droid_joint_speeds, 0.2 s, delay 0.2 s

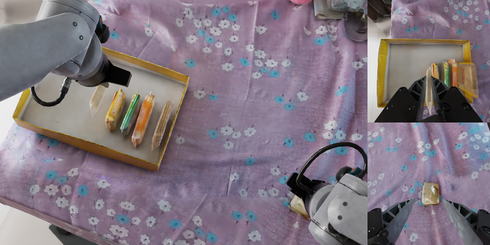R joints -15 -4 -25 -136 133 -15 -64, 270 -295 71, 30 -17 -94, -62 -78 -6, 57. L joints 3 -53 11 -88 -138 48 52, 493 114 128, 24 -5 -97, -32 -95 -3, 8. Camera 101 -4 859, 39 -5 -92, -3 -100 4

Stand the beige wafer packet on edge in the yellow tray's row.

[-0.05, -0.13, -0.03, 0.08, -0.01, -0.12, -0.02, 0.30, -0.09, -0.04, 0.18, 0.00, 0.08, -0.08, -0.10, 0.95]
